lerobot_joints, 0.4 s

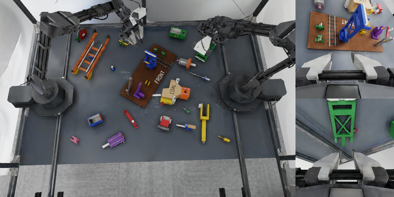R joints -53 -5 42 -26 48 -88, 274 -335 94, 28 -18 -94, 58 81 2, 26. L joints 48 39 -15 -46 84 88, 253 35 88, -62 -45 -64, -76 53 37, 43. Camera -319 -13 968, 30 1 -95, -2 -100 -1
{"right_j1.pos": -52.9, "right_j2.pos": -5.1, "right_j3.pos": 41.6, "right_j4.pos": -25.9, "right_j5.pos": 48.2, "right_j6.pos": -87.9, "right_grip.pos": 41, "left_j1.pos": 48.0, "left_j2.pos": 39.3, "left_j3.pos": -15.0, "left_j4.pos": -46.4, "left_j5.pos": 83.8, "left_j6.pos": 87.8, "left_grip.pos": 70}

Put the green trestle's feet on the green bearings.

{"right_j1.pos": -54.3, "right_j2.pos": -3.1, "right_j3.pos": 43.6, "right_j4.pos": -26.6, "right_j5.pos": 45.6, "right_j6.pos": -87.2, "right_grip.pos": 40, "left_j1.pos": 48.0, "left_j2.pos": 39.3, "left_j3.pos": -15.0, "left_j4.pos": -46.4, "left_j5.pos": 83.8, "left_j6.pos": 87.8, "left_grip.pos": 70}
